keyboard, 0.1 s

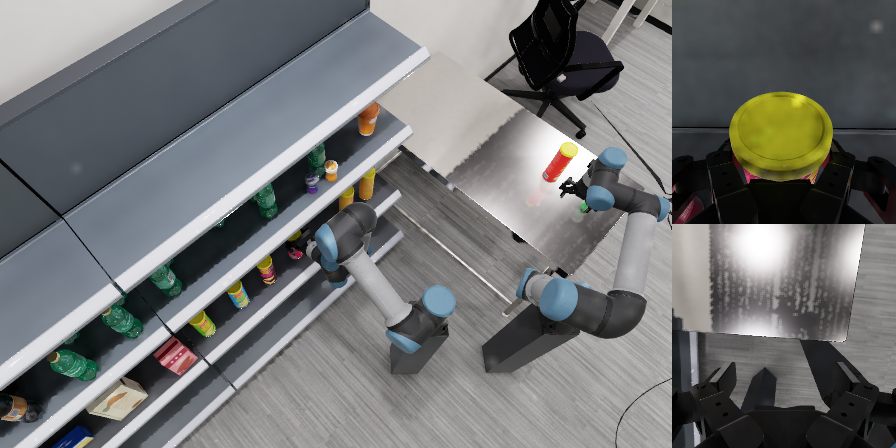R 852 1507 856, 1 100 1, 75 0 -66, 85. L -195 1874 903, -61 49 62, 72 0 70, 64. Camera 2080, 0 89 46, 100 0 0

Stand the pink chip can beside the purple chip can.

L> a1 f5 s1 x40
